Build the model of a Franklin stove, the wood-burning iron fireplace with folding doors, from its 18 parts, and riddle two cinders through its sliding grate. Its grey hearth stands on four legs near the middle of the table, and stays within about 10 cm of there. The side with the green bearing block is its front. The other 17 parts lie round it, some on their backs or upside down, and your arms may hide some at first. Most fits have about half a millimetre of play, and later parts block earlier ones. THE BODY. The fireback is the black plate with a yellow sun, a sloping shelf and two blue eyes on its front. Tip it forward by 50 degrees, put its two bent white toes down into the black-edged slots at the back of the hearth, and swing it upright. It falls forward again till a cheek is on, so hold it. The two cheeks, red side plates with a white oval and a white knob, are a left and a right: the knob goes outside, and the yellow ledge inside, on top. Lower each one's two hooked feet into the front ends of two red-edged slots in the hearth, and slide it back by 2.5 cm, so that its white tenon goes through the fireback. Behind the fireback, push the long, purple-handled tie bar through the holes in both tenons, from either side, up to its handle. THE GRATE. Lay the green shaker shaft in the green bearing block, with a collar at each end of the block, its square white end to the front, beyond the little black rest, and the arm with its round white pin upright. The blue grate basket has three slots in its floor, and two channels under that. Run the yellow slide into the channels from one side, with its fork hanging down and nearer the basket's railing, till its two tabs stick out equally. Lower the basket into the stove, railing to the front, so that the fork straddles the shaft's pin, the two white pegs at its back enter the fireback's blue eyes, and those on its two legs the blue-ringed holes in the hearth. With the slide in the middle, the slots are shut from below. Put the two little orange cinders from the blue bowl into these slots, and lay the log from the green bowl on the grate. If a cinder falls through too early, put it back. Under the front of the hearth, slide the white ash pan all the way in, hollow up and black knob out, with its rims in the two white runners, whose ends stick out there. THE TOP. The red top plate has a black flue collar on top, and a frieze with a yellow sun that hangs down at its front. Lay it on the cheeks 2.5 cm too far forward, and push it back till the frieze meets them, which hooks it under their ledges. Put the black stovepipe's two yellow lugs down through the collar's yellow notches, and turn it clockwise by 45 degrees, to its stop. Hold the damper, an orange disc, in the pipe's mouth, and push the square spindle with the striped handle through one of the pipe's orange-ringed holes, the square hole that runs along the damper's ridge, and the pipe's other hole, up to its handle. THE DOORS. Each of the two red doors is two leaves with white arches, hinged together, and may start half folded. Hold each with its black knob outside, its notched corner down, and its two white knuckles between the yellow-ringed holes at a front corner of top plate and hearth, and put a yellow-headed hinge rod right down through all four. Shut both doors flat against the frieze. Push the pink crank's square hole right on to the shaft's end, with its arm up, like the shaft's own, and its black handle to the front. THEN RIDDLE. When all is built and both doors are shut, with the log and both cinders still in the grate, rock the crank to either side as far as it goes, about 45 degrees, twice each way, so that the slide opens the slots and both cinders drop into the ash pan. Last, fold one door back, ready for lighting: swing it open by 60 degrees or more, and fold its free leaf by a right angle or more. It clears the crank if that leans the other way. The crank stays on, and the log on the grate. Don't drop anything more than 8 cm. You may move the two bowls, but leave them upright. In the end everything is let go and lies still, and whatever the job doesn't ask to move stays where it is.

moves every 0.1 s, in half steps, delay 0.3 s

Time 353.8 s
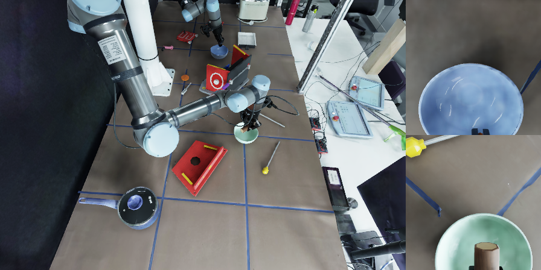C555 R559732426499600500560500420026 L532734616523597511458500591008

L501468464500514500493
L503472460500514500493
L503474458500514500493
L502478454500512500493
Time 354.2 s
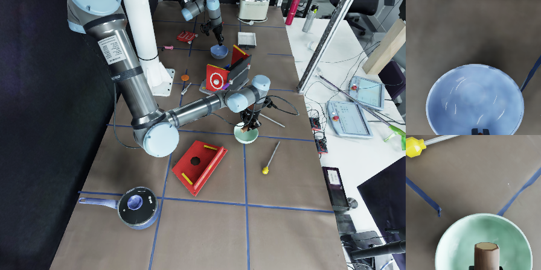C555 R559732426499600500560500420026 L532731614523597510463500593008

L502478452500512500493
L502480452500512498493
L500480450500512498493
L500482450500514498493
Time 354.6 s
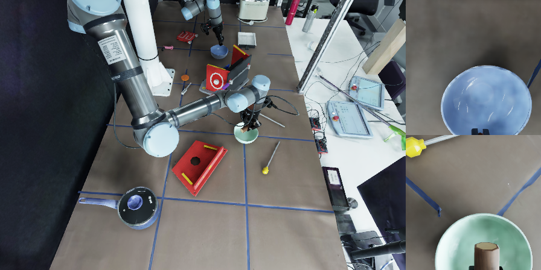C555 R559732426499600500560500420026 L532728609524597508468500595008

L500482450500514498493
L500484450500514500493
L500486450500512500493
L500486448500512498493
